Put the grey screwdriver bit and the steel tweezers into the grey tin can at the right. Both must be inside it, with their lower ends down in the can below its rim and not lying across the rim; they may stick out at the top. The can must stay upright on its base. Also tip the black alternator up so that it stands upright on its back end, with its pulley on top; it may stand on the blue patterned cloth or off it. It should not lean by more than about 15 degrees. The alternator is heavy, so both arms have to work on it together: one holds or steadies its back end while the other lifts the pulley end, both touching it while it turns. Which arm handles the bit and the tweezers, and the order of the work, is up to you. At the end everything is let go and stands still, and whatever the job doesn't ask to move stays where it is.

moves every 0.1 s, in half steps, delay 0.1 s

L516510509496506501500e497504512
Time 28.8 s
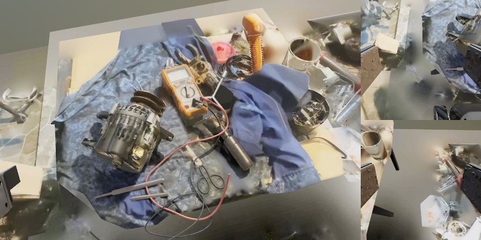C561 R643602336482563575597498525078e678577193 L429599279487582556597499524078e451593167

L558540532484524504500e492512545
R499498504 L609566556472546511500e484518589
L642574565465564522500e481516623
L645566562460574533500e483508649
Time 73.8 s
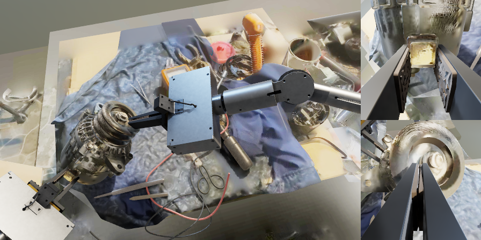C561 R475621315409541500500499600000e632585288 L442640294527559576574538445020e388550164

R500500500 L500500500500500500490
L496500499
R500500500 L506492502
L508492502
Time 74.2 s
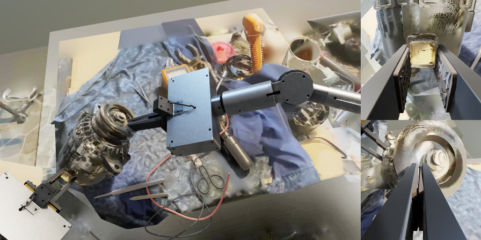C561 R475622314409542500500500600000e632585288 L442640294526559576575538445020e387550164

Le498498501
hold
hold
R501502502
R502504507
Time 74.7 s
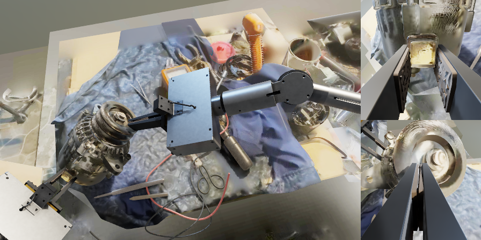C561 R475622315409542500500500600000e632585288 L442639294526559576575538445020e387549165

R500504508
R500506508
R500508508
R500508508
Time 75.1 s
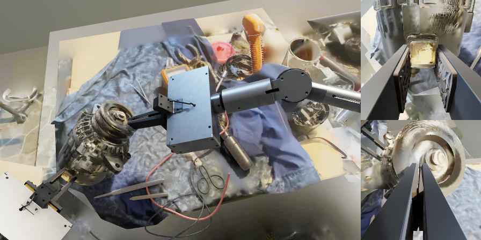C561 R475622316409541499499501600000e631584288 L442639294526559576575537446020e387549165

R498506506
R499506502
R498506499
R498506499
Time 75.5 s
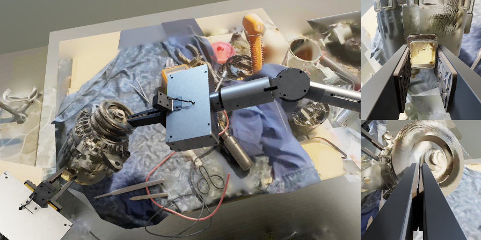C561 R475622317409541499500501600000e630584288 L442639294526559576576536446020e387549164

R498508499502498499500 L500500500
R496506499 L498500499503504503490
R493506496502496499500 L498500499504504501490e522520473
R493506496 L499502498504504501490
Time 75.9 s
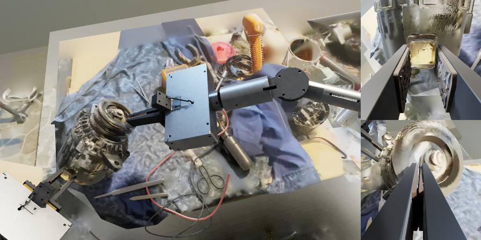C561 R474622317409541499499501600000e630584289 L442639294527558577577535447020e388550163

R493502496 L499502498504504501490
R500500500500500500500 L500500500500500500490
R500500500 L500500500
R497504503
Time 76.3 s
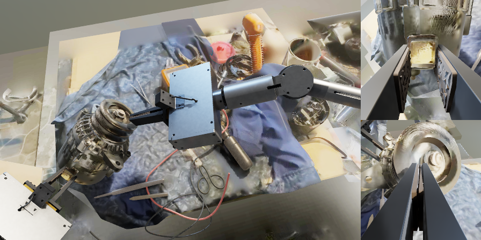C561 R476622317409541499499501600000e632584289 L442639294528557577576536446020e391553160

hold
hold
Le506506493
R506498502 Le508506494
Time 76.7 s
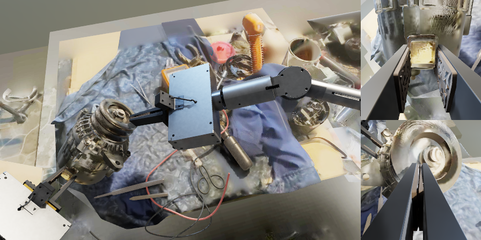C561 R476623317409542499499501600000e631584289 L442639294528557577576536446020e391553160

R509496505
R509506511501500498500
R509518513499498496500
R508520510501498496500
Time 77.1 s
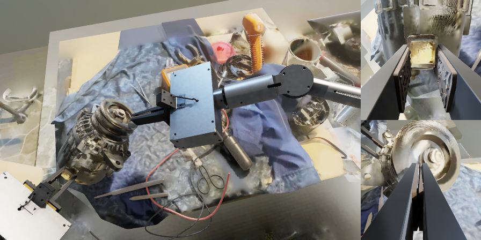C561 R477623318409542498498501600000e632584289 L442639294528557577576536446020e392553159

R504512507
R504512507501498496500
R506514508
R504512507501498498500
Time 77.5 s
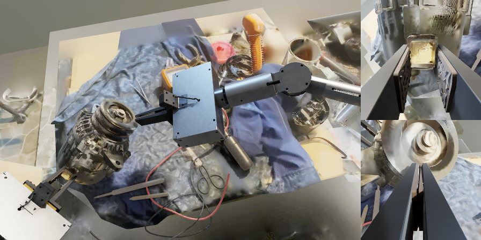C561 R478626320410544497497500600000e631583290 L442639294528557577576536446020e392553159

R504512507499498498500
R505512505
R501506502
R499506502501498498500
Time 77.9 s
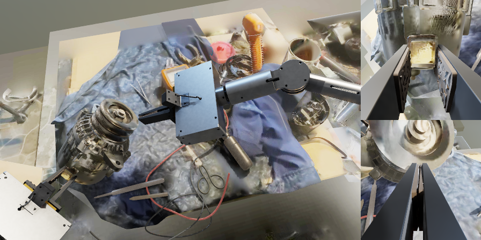C561 R479629322411546496496500600000e631583290 L442639294528557577576536446020e392553159

R501508502
R499508502
R499508502501500498500
R499508502
